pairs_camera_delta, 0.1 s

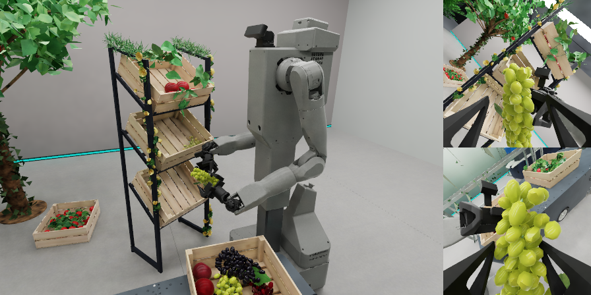R -87 155 1426, -6 69 -72, -89 29 36, 71. L -88 164 1366, -69 -53 49, 61 -79 -1, 90. Camera 1466, 0 -94 -34

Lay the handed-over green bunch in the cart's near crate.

R: grip=-16 | L: position x=-20 y=-15 z=+12 rotation rx=+0.0 ry=-0.4 rz=-0.3 grip=-2
